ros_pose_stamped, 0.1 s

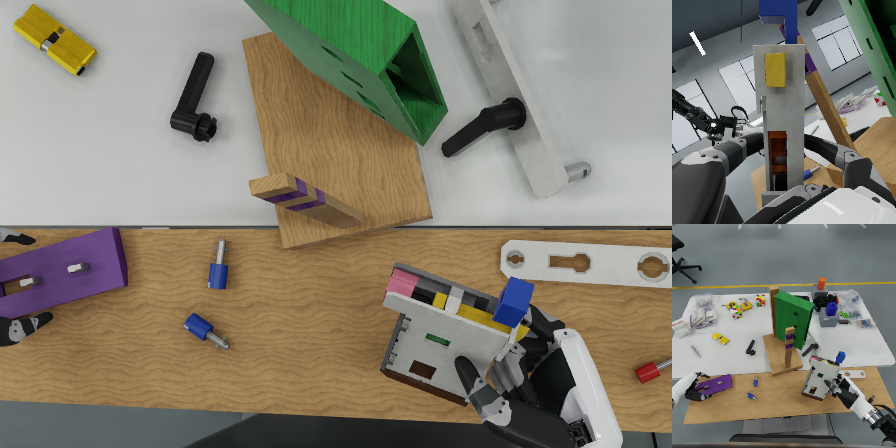R 276 -130 187, 32 91 27, 87 -17 -46, 26, tips -3 113 204, -4 159 210, -13 120 143, -34 125 144, -52 130 146. L 276 345 37, 21 -52 -83, 93 38 0, 76, tips 10 87 207, 12 182 215, 20 119 144, 41 125 145, 59 131 146. Camera 317 -162 859, 6 22 -97, 12 -97 -21
right_pose: {position: {x: 0.2757, y: -0.1303, z: 0.1869}, orientation: {x: -0.563, y: -0.217, z: -0.516, w: 0.609}}
right_gripper: {position: 0.0261}
right_thumb: {thumb_x: -0.0030, thumb_y: 0.1126, thumb_z: 0.2039}
right_index: {index_x: -0.0039, index_y: 0.1593, index_z: 0.2100}
right_middle: {middle_x: -0.0128, middle_y: 0.1202, middle_z: 0.1434}
right_ring: {ring_x: -0.0338, ring_y: 0.1245, ring_z: 0.1444}
right_little: {little_x: -0.0519, little_y: 0.1304, little_z: 0.1462}
left_pose: {position: {x: 0.2761, y: 0.3453, z: 0.0371}, orientation: {x: 0.532, y: 0.794, z: -0.166, w: 0.244}}
left_gripper: {position: 0.0763}
left_thumb: {thumb_x: 0.0101, thumb_y: 0.0868, thumb_z: 0.2072}
left_index: {index_x: 0.0120, index_y: 0.1823, index_z: 0.2149}
left_middle: {middle_x: 0.0202, middle_y: 0.1193, middle_z: 0.1439}
left_ring: {ring_x: 0.0406, ring_y: 0.1254, ring_z: 0.1449}
left_little: {little_x: 0.0585, little_y: 0.1307, little_z: 0.1456}

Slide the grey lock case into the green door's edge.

right_pose: {position: {x: 0.2991, y: -0.1483, z: 0.1954}, orientation: {x: -0.559, y: -0.236, z: -0.560, w: 0.564}}
right_gripper: {position: 0.0000}
right_thumb: {thumb_x: -0.0030, thumb_y: 0.1118, thumb_z: 0.2041}
right_index: {index_x: -0.0039, index_y: 0.1596, index_z: 0.2101}
left_pose: {position: {x: 0.2761, y: 0.3454, z: 0.0371}, orientation: {x: 0.532, y: 0.794, z: -0.167, w: 0.244}}
left_gripper: {position: 0.0823}
left_thumb: {thumb_x: 0.0101, thumb_y: 0.0874, thumb_z: 0.2072}
left_index: {index_x: 0.0121, index_y: 0.1817, index_z: 0.2149}
left_middle: {middle_x: 0.0202, middle_y: 0.1193, middle_z: 0.1438}
